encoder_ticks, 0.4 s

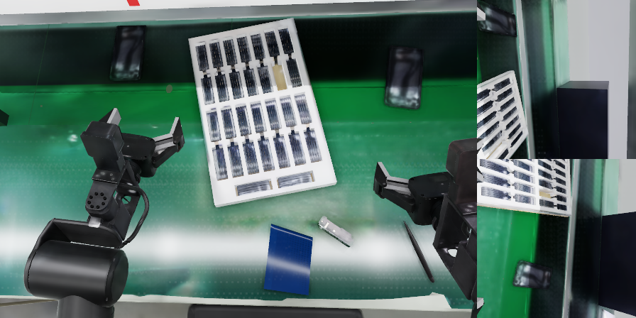R joints 21 -9 -9 -160 -21 80 -2, 362 -219 213, 80 14 -58, 15 -99 -2, 107. L joints 19 11 2 -136 9 38 -3, 455 221 206, 95 -14 -28, -15 -99 -2, 107. Camera 149 1 853, 31 9 -95, 3 -100 -8
2283,1943,1947,232,1813,2953,2024,107,2260,2177,2069,502,2151,2483,2015,107

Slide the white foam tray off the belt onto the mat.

2283,1943,1947,232,1813,2953,2024,107,2194,2152,2017,519,2197,2571,2090,65
